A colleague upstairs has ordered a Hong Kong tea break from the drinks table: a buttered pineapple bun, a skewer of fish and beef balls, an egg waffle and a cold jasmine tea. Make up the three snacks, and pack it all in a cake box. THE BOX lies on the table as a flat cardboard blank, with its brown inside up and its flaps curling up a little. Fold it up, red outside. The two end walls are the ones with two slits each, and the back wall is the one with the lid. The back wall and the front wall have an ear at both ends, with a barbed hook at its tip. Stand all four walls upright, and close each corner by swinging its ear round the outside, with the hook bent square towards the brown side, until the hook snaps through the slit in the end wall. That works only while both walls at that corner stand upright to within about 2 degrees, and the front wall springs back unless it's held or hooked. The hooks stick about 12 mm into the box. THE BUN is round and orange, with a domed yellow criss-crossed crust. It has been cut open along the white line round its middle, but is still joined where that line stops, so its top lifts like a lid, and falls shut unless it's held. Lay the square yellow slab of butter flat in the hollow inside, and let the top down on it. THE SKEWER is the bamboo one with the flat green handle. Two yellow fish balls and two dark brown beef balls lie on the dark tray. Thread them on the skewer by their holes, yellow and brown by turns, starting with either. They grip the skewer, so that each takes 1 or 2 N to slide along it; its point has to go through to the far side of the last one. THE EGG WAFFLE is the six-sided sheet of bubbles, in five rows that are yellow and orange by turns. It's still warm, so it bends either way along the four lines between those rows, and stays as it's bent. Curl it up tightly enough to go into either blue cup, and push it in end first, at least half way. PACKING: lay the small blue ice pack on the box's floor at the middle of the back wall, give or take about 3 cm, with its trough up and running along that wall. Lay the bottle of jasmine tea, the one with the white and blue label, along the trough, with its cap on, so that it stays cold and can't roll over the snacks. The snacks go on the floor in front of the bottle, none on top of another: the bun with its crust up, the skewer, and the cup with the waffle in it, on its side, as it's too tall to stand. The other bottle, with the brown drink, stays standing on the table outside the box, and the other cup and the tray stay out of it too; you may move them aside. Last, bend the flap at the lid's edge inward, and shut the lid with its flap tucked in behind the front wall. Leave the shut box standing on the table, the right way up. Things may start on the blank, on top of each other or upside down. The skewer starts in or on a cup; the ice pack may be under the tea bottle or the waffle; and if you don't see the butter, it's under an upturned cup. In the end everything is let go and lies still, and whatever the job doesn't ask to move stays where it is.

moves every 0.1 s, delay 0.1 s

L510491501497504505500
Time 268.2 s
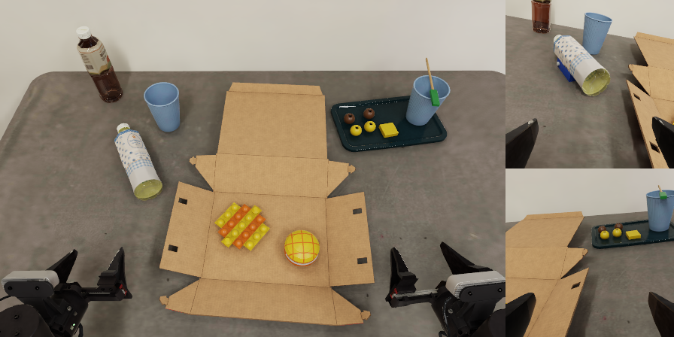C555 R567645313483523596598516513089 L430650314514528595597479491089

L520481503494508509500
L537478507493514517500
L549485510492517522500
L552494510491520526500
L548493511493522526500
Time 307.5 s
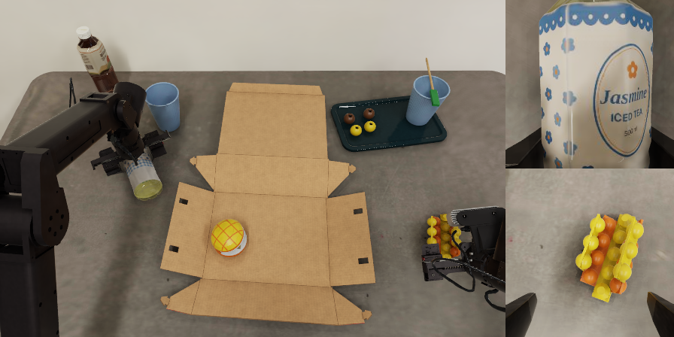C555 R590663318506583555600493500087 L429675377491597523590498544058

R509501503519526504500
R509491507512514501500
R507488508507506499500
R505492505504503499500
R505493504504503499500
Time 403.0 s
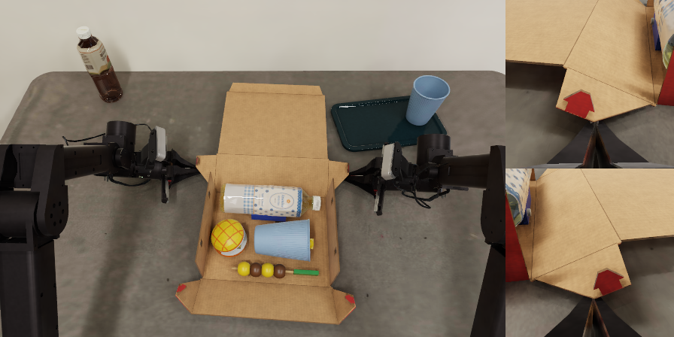C555 R550675368414542529529493596000 L467676375590541515512509401000

R496484492 L502483493
R493487493 L505485493
R491489494 L507487494
R492492496 L506490496
R493494497 L505492497
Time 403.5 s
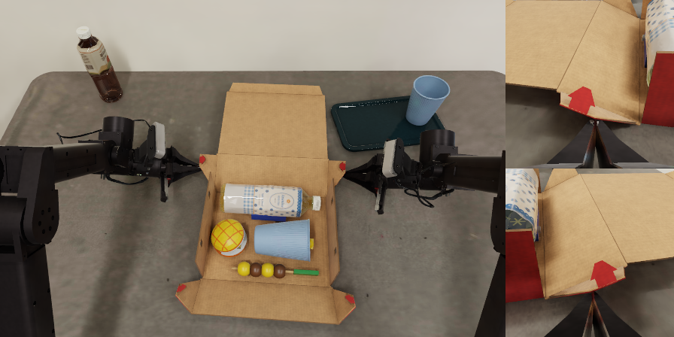C555 R549668365415543530529492595000 L469669372590542515513509401000

R495496499 L503494498
R496497499 L503495499
R508498499 L491495500
R519498498 L480496501
R517498498 L481496501
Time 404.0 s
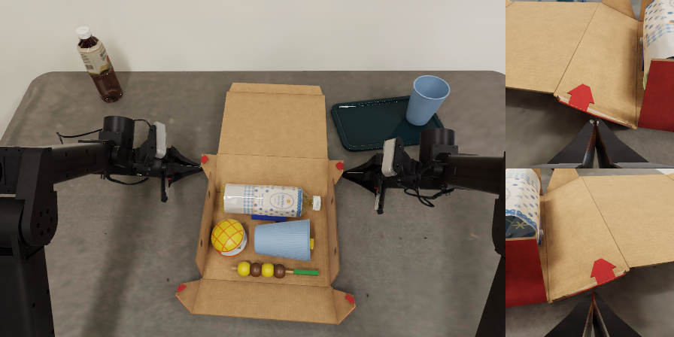C555 R549667365415543530530493595000 L468668372590542515513509401000

R508501498 L490498501
R498501498
R498500499
R498500499
R498500499
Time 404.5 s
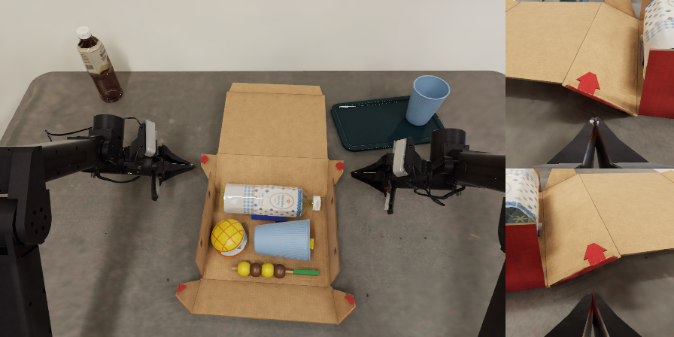C555 R553667365415543530530492595000 L464667372590542516513509401000

hold
hold
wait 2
R503485499492504501500 L497484500495498504500
R506470499484508502500 L494469500490496508500
R505465508475515503514 L500454496483490515514
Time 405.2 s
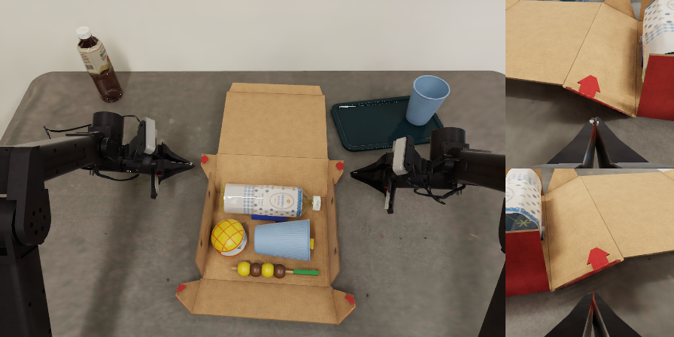C555 R553663364415544529531498595000 L464664372588544515513507401000

R503472515468520504511 L508449490477485520509
R496488524464523505518 L529466481475478523514
R491497530464524505510 L542486474476472524508
R489504534466526506516 L549501473481466522515
R490505535466527506511 L547504476486461520511
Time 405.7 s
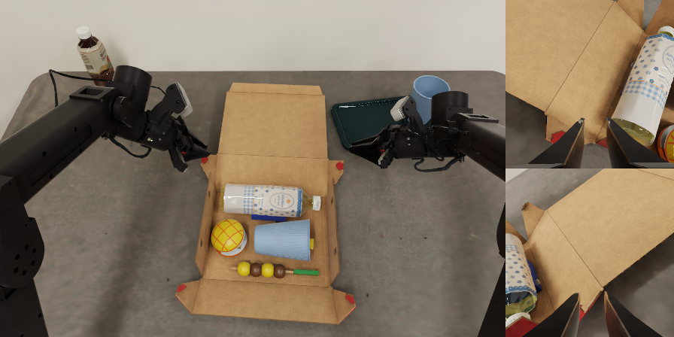C555 R550653374420551531554542573021 L477647365565574517540487409019

R492508537468528507516 L548502480495457515517
R492512536469529508511 L550500480501455512512
R494527527471530509512 L543506484506459507508
R495536521473530509507 L534511490509464503500
R490533515479525507500 L514522501509472500500
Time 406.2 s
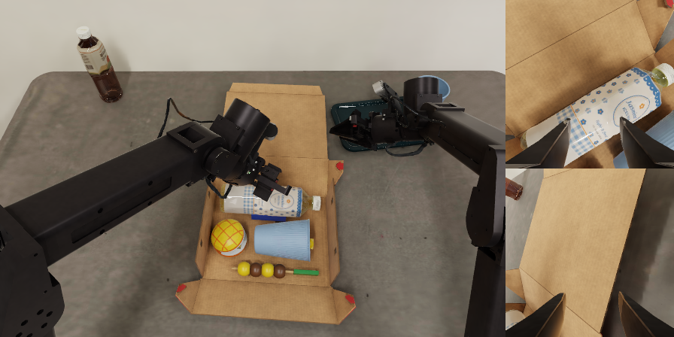C555 R545660387426557536565574517043 L502649350531586540584496445039

R485525511485520505500 L501529506508480499500
R489511509493511503500 L495518510506488499500
R498504508499506501500 L498503509505493499500
R506501507501504499500 L499496507504496499500
R506500507502503498500 L498496505503497500500
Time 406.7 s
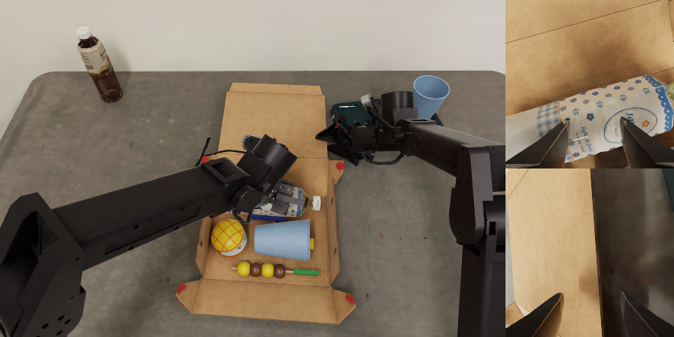C555 R539668389429559538560579490045 L504658349521584550593499463039

R505500506502502498500 L497497505503498500500
R505501505502502498500 L497497505503498500500
R504500504 L498498503
R503500503 L498498502
L499498501
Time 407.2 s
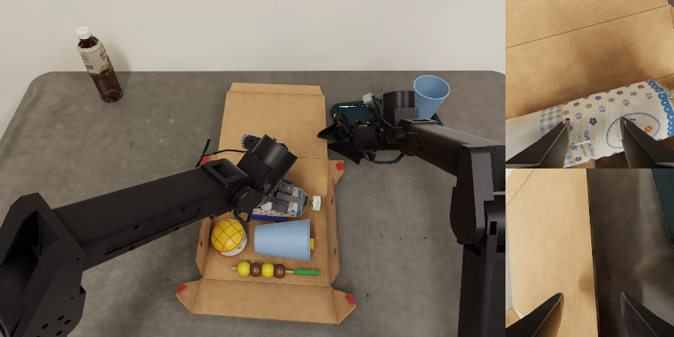C555 R540668390430559540561579490045 L504657350520583553594500465039

hold
hold
hold
R488500501 L499508501
R475500502 L499516501
R472500502 L500517501
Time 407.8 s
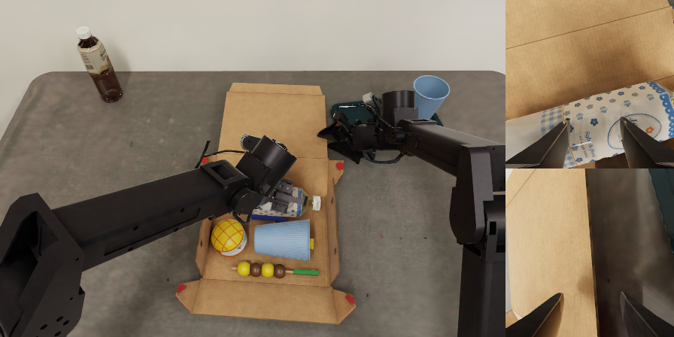C555 R539668391431559541561578490045 L504658350520582553594499465039

R478499501 L501516501
R493500501 L500511501
R499500501 L499511499
R500500500 L499510498
R501500500 L498509498498500502500
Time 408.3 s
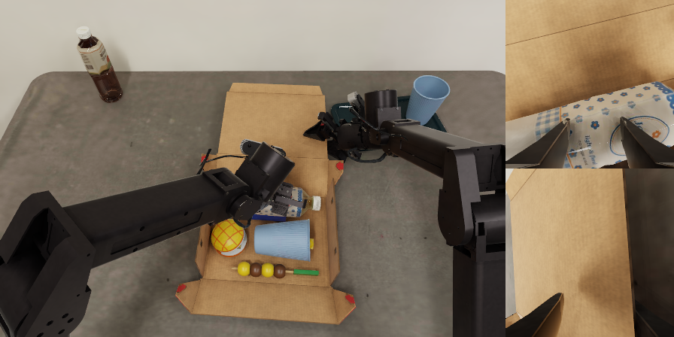C555 R532668391431559541561579490045 L504661351521581555594499466039

R500492496507494496500 L498509498498500502500
R499484491514487492500 L498508497498500502500
R498474484521480490500 L498508497498500502500
R496466480526475490500 L498508497498501502500
R494461474529472492500 L498507497
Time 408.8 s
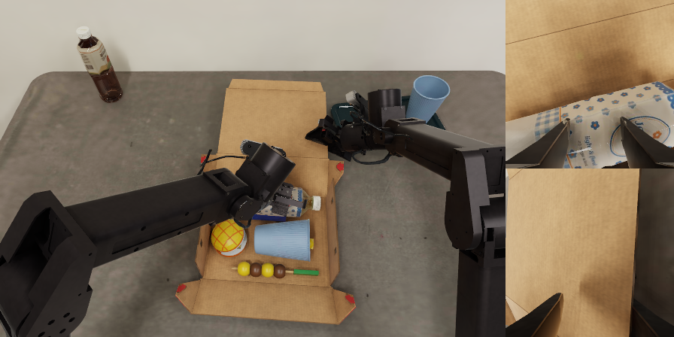C555 R533665388432561540570571511045 L504661351521581555594499466039

R493459469531471493500 L498506497
R491460464530471495500 L498506497
R490463462529471496500 L499505497
R489467459528472498500 L499505498
R488470456526473499500 L499505498
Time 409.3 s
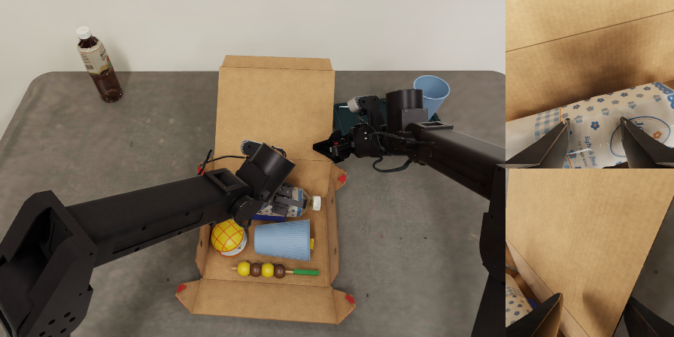C555 R535653374428558538567544560046 L504662352521581555594499466039

R487475456524475500500 L498505497
R486479457522477501500 L498505497
R486482462518480502500 L498505497
R485485467515482502500 L499505497
R485486477509485504500 L498505497
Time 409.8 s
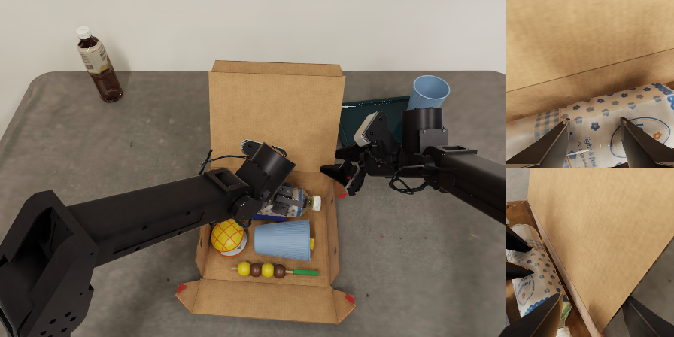C555 R536649360426555538553514584046 L504662352521580555594499466039

R485486483504488506500 L498505497
R484487486501490507500 L498505497
R484486486500491508500 L498505497
R484486486500491508500 L499505497
R484486486500491508500 L499505497
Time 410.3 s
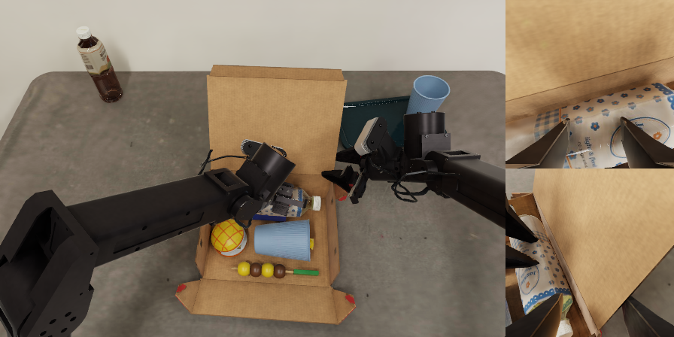C555 R536649358426555538550508586046 L504662352521580555594499466039

R484487487500492508500 L498505497
R485487489501492508500 L498505497
R486488490501492508500 L499505497
R488490492501493507500 L499505497
R491492494501495505500 L499505497
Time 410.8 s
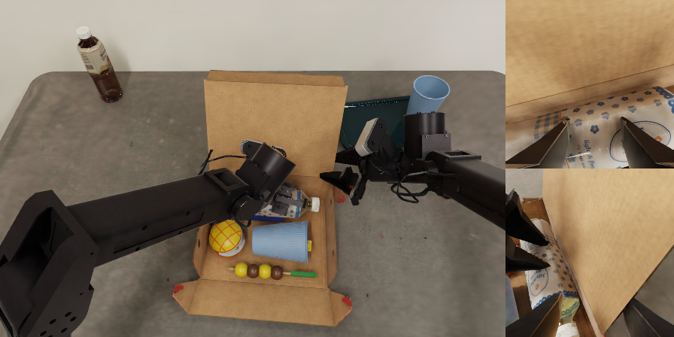C555 R534647356422552535546510588046 L504662352520580556594500466039

R495496497500498502500 L500505497
L500505497
R506506503499503498500 L500504497
R506506504499503497500 L499504497
R506506504499503497500 L500504497
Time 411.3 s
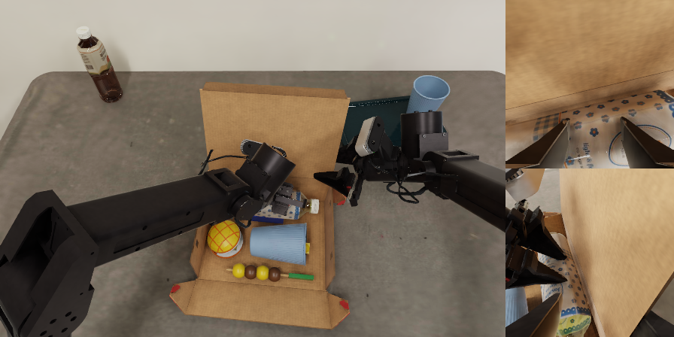C555 R530644354417547531540511591047 L504662352520580556594500466039

R506506503499503497500 L500504497
R506506503499503498500 L499504497
R506506503499503498500 L499504497
R505505503499503498500 L500504497
R505505503499503498500 L500504497
R505504504500503498500 L499504497
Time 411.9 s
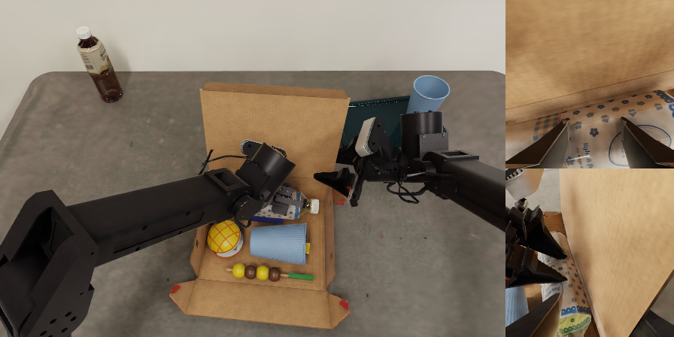C555 R531644354418547531540511591046 L504662352520580556594500466039

R504503504500502498500 L499504497
R502501503 L500504497
R501499502 L500504497
R501498502 L499504497
R500499501 L499504497
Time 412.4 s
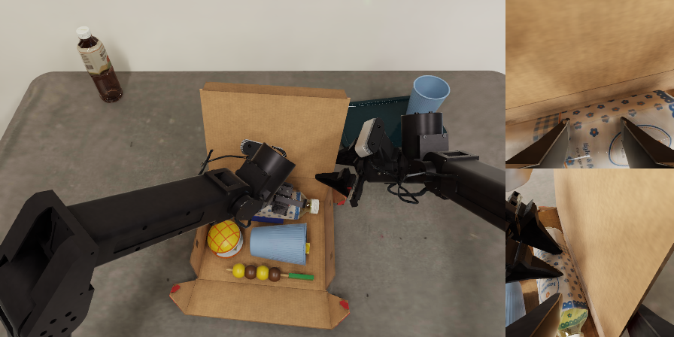C555 R532645354419549532542511590046 L504662352520580556594500466039

L500504497
L500504497
L499504497
R506500506 L499504497
R513499513 L500504497
R528500510 L499492494
R538500502 L499479492
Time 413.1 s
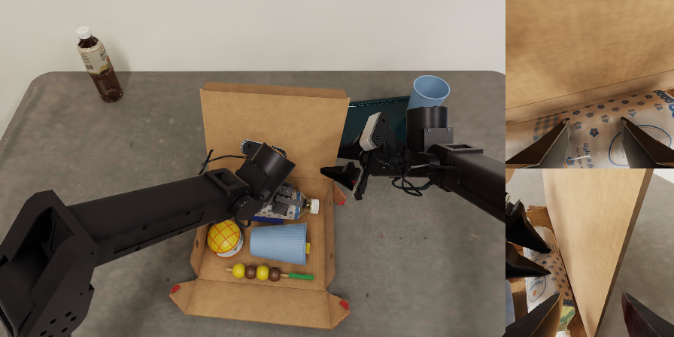C555 R536645358420550533543510590046 L504662352520581556594500466039

R526491496495501499500 L488471494497498501500
R507481493491503497500 L481463501497496500500
R494484490483511493500 L461462513497491498507
R494495488476518488500 L444463520496487498507
R496504487473525486500 L439470520496486499508
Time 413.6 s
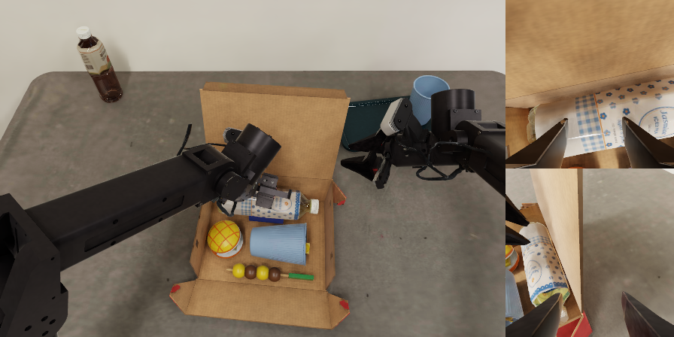C555 R543639357427559533552518584046 L492654351513587547596501472044

R498506488474528485500 L443475518497487499505
R499505490478531485500 L462487513499492498500
R500504490481533484500 L476497511501495498500
R501505491486535484500 L493496508503498498500
R502507493490536484500 L501490508505499498500
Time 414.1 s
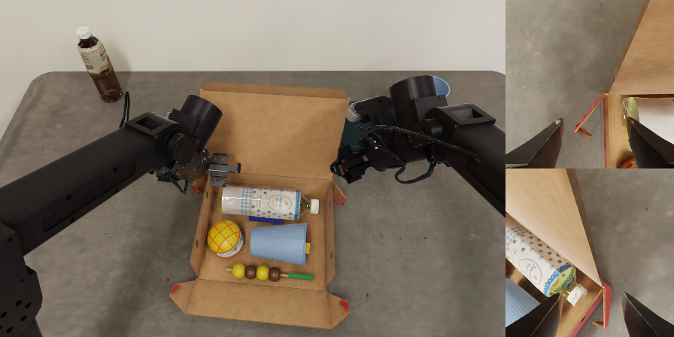C555 R540641352460585533586523545046 L470653355504592539599501488049

R504510496495538484500 L504487508505500498500
R505512499500539484500 L504487508505500498500
R506518501503531488500 L504487508505500498500
R507522501504523492500 L504486508506500497500
R506514503503513496500 L504488506505500498500
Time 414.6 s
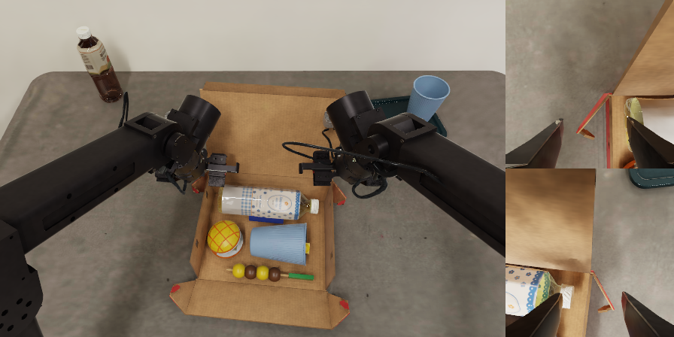C555 R539647350499592540600503497046 L470652355504592539599500488049

R503504503503506498500 L502492504503500499500
R502499503502502499500 L501497502
R501499502 L500498501
hold
hold
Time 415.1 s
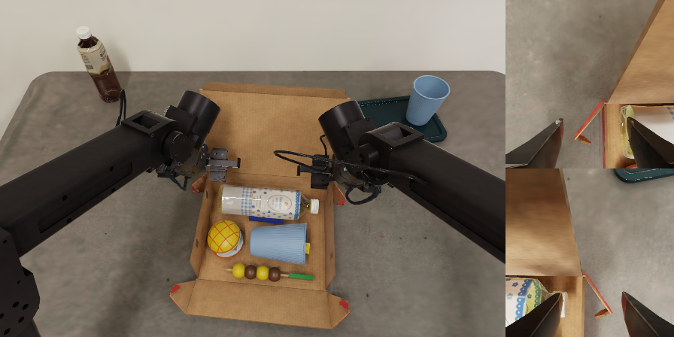C555 R540649351503591541599501490046 L470650357506590542599499488049

hold
hold
hold
hold
R501513500503500500500 L500512501503500499500
R502525500506501500500 L500525502506500499500
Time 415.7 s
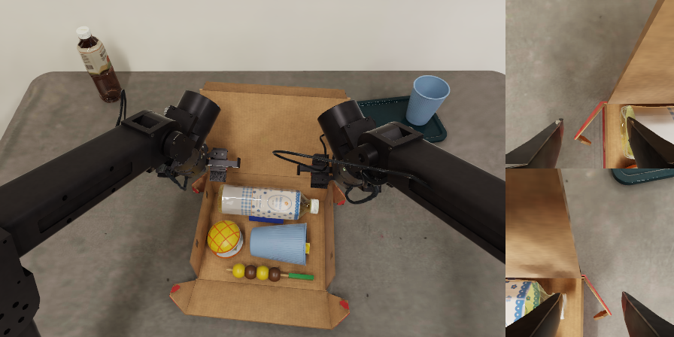C555 R540650351505591542599500489046 L470651357506590543599499488049

R501525500505500500500 L500526502505500500500
R499516504504500501500 L501519503503501500500
R497506504503500501493 L502509504502500500492
R497503502501500500493 L502507501500500500492
R498501500500500500487 L502505497499500500486
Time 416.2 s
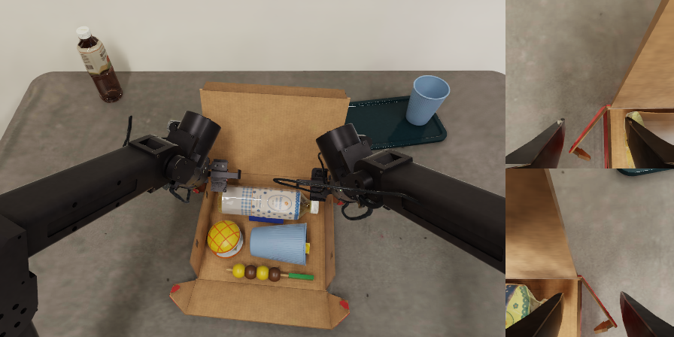C555 R540658351505589546599500489042 L471658357506588548599499488045

R498501498500500500490 L502504496499500500490
R498500496500500500485 L502504494499500500485
R497500495500500500489 L501504492499500500489
R495500494500500501485 L503504492499500499485
R493501494499499502490 L505504492499501499489
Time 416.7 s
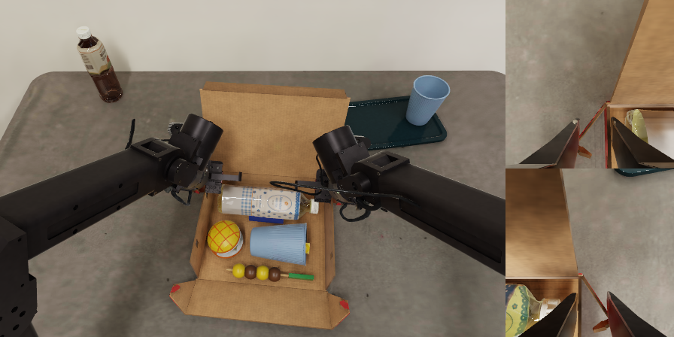C555 R540658350507588547599499488021 L471658357505587549599501489022

R493502495499499502481 L506505492498501499480
R494502496499499501485 L506505493498500499484
R498502496499500500494 L501506494498499501495
R500503496 L500506495
R500503497498500500495 L500505495
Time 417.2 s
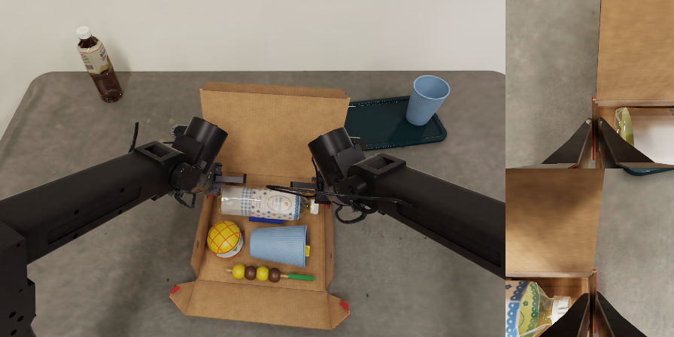C555 R538658350505588548599501489005 L473658355507587550599499488005

R500503497498500500496 L500505495
R500503497 L500506495
R500502497 L500506495
R500502497 L500505495
R500502497 L500505495
R500502497 L500505496
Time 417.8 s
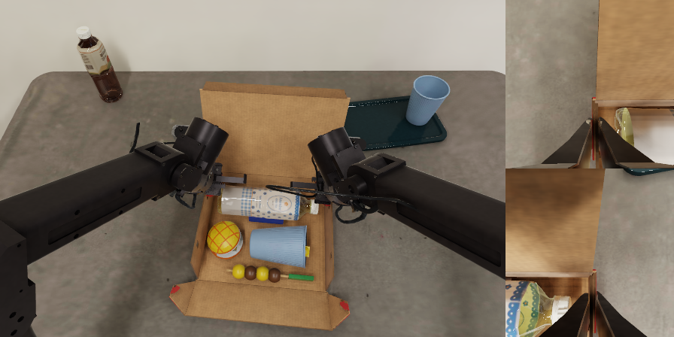C555 R538658350505588547599501489005 L473658355506586550599500489005

R500502498 L500504496
R499502498 L499504497
R500502498 L499503497
R500502498 L499503497
R500501498 L500503497
R500501498 L500503497
R500502498 L499503497
R500501498 L500503497
L500503498
R500501498 L500503498
L500502498
L500502498
L500502498
R500501499500500500514 L500503498498501500514
R500501499500500500513 L500503498498501500514
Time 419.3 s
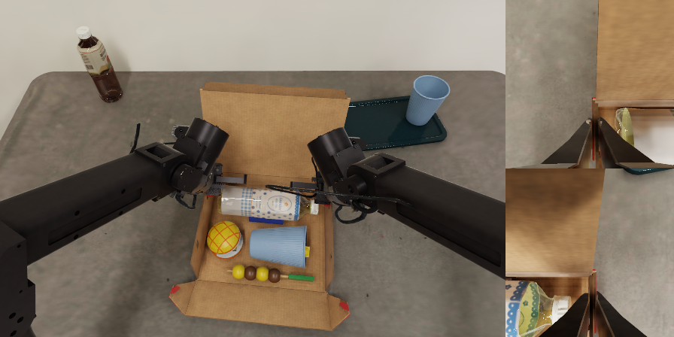C555 R538658349505588547599501488006 L473658355506587550599500489006

R500499502501499500510 L500500500499500499510
R499492511505500500500 L500489511506499499500
R500492511505500500500 L499489512506499499500
R500494509504500500500 L500489511506499499500
R502496506503500499500 L500492508504499499500
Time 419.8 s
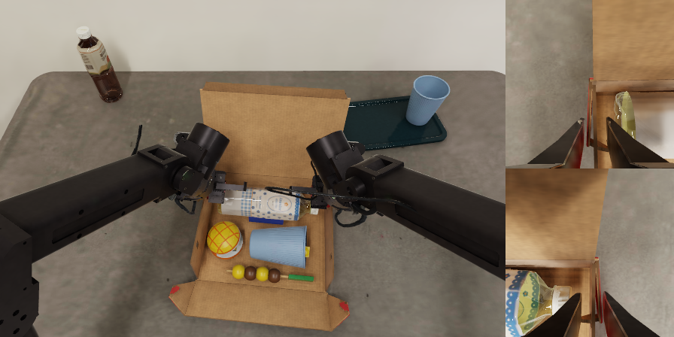C555 R537659347504590544599501489017 L473661352506589545599499487017

R501492506 L501490507
R501488507 L501487508
R501485505 L500484506
R502485501 L499484502
R502482497 L498482497
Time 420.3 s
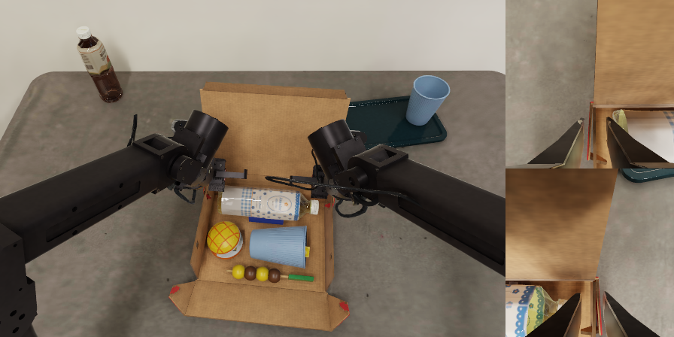C555 R537654351504588547599501489017 L474655356507587548599499488017

R502478495 L498479495
R501482485496500500500 L502481484501503501500
R500487474493500500500 L506485473502505501500
R499494456485500501512 L513494454504509501500
R497498443480500502512 L516500441506512500500
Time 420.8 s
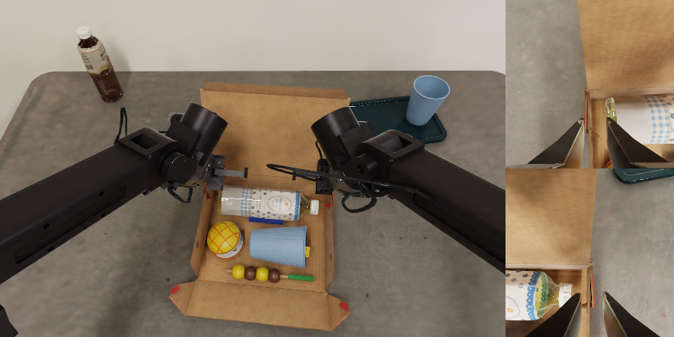C555 R538646345505590543599500489019 L475646349509586550599499484017

R497501434475500503520 L519501434509515499496
R497502431473500503514 L520499435512516497500
R498503437476501502513 L520499434512517496494
R498504443479501502507 L520499434512518495495
R499511459485501501500 L520502434512518494495
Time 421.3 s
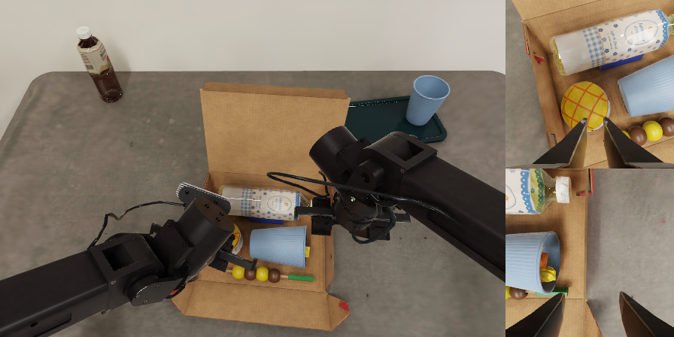C555 R536645319501599510599500490044 L483646317526577558591502458011

R500518472489501501500 L520506434512518493500
R500513485494501501500 L519517438511516492500
R498504493497501501500 L518526442509515491500
R498500497 L514537462507512491495
R499500496 L512542481506510491495
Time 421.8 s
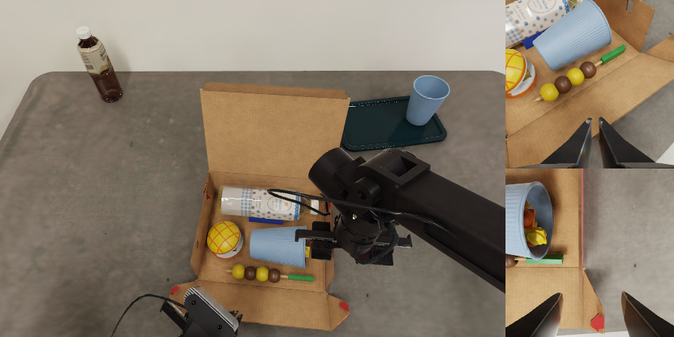C555 R536650310500600499599500489046 L491656287550564558574503433003

R499500496 L518540492505508491500
R499500496 L526533494504508491500
R500500497 L531523496503507492500
R501500498 L531517498502506493500
L520506498501504495500
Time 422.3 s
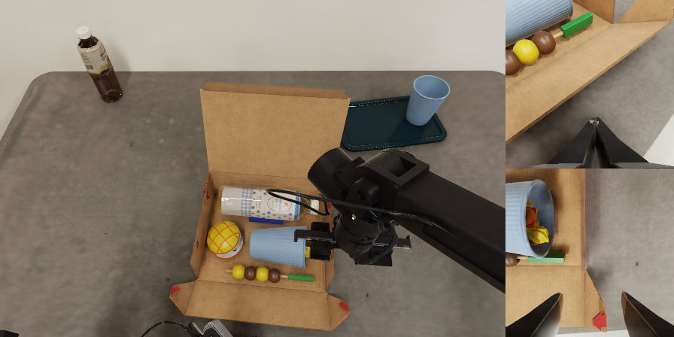C555 R536650310500600498599500488046 L499675284561557556566503425000

L510499499501503496500
L503498499
hold
L499501499
L499501498
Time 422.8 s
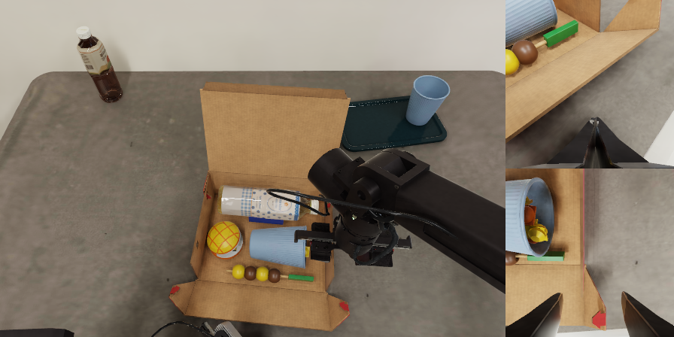C555 R536649310500600498599500488046 L503675284564553555564501423000

L499501499
hold
hold
hold
hold
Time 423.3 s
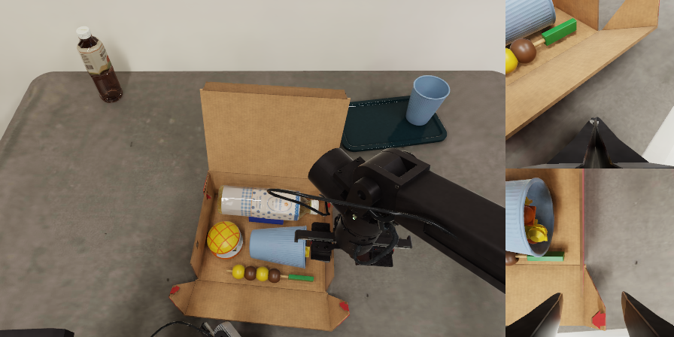C555 R536649310500600498599500488046 L503676283565554554564501423000

L503501509
L507502517
L504484522500502500500
L499465522499505500500
L496466521499506502500
L494479520499506504500
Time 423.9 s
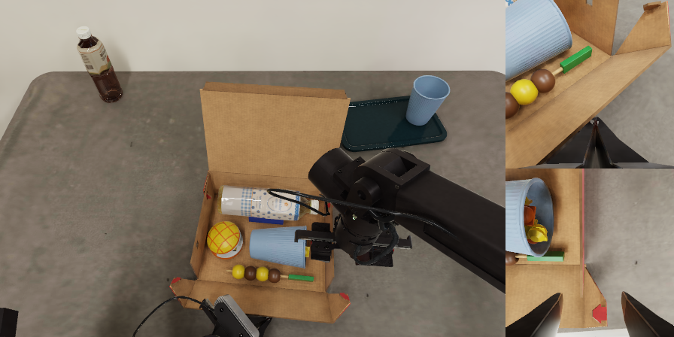C555 R536649310500600498599500488046 L504669291567553553563499422000

L495487522500505504500
L496487525500504502500
L497490523501504502500
L497492521501504501500
L499494517
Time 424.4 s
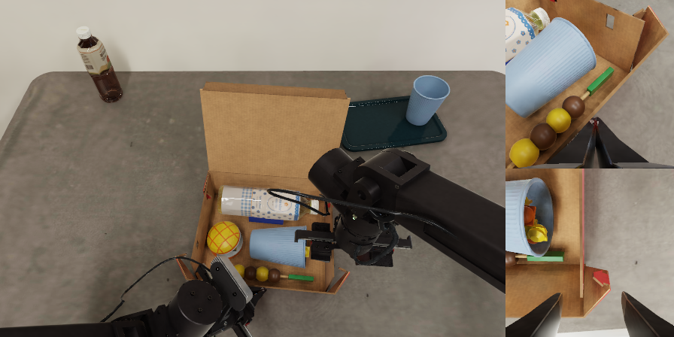C555 R536649310500600498599500488046 L501662302569556546556499417000

L499495514501501501500
L501496511
L501496509
L501497507
L501497505
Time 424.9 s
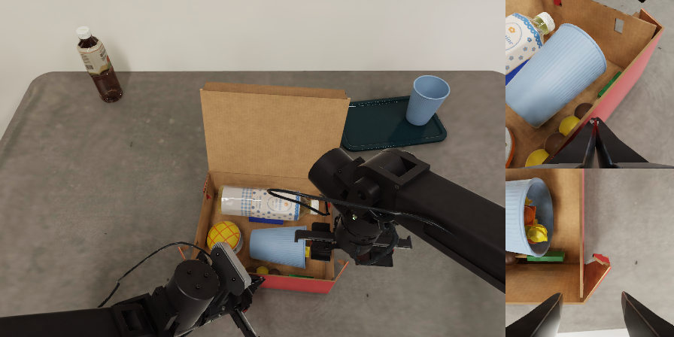C555 R536649310500600498599500488046 L501661306569557543553500415000

L501497505
L501497505
L501497505
L501497503
L501497503
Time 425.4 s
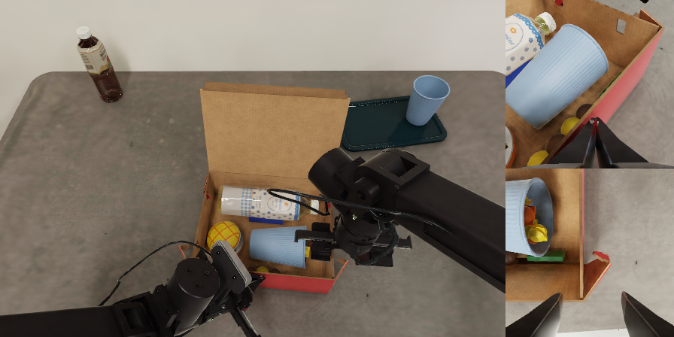C555 R536649310500600498599500488046 L501661306569558544553500415000

L500498502
hold
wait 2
R500513500
R500526501
R499526503
